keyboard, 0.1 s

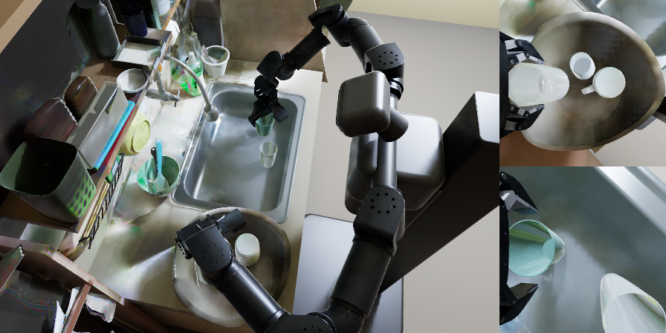R 65 1261 1000, 0 100 0, -83 0 -56, 107. L -120 1035 314, 1 100 -4, 56 -4 -83, 70. Camera 1336, 0 85 52, 100 0 0

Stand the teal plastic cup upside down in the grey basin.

R> a1 x37 L> f5 x15
